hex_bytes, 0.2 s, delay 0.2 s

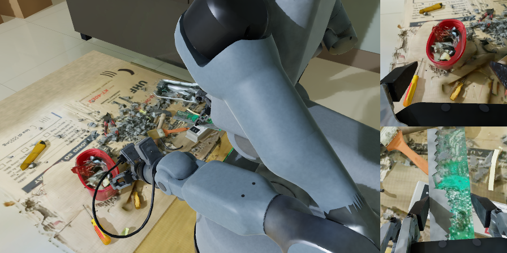R 41 835 944, -44 88 18, 36 -1 93, 62. L -206 683 543, -61 61 51, 64 0 77, 101. Camera 892, 0 68 73, 100 0 0

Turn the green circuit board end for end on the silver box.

7F085E7FE671803AE9CAD800800800800800800000
